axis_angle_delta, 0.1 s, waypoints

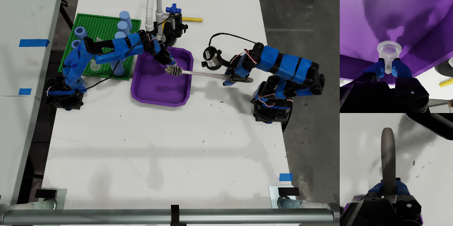R 46 -183 85, 8 18 -98, -100 -5 -9, 10. L 154 3 41, 21 -49 -84, 92 40 0, 8. Camera -276 -11 672, 33 0 -94, 6 -100 2

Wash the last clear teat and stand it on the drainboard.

right position: 0.0 0.0 0.0; rotation: -0.33 -0.08 -0.94 0.7; gripper: 0.0
left position: -1.0 0.1 2.1; rotation: -0.93 -0.18 0.32 5.8; gripper: 0.0
